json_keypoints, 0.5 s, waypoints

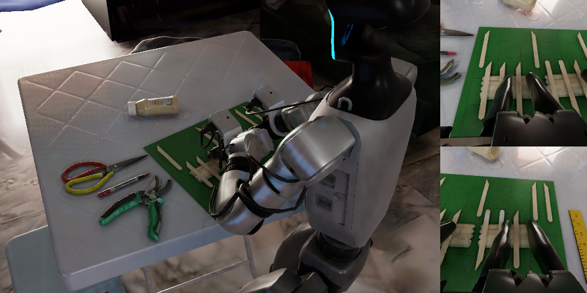R 279 -131 32, 72 -13 -68, -18 -98 -1, 21. L 298 -1 31, 72 -14 -67, -21 -98 -2, 20. Camera -216 632 746, 48 -60 -65, -78 -62 0
{"right": {"points": [191.8, -115.2, 113.6, 282.3, -110.6, 32.4, 275.0, -150.6, 32.2]}, "left": {"points": [211.5, 15.8, 112.2, 294.1, -21.1, 30.9, 302.7, 18.1, 31.8]}}

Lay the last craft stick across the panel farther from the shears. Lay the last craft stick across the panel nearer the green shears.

{"right": {"points": [192.1, -115.0, 115.8, 282.6, -109.1, 34.6, 275.3, -149.7, 33.9]}, "left": {"points": [212.6, 15.9, 114.5, 294.6, -22.1, 32.9, 303.4, 18.1, 33.5]}}
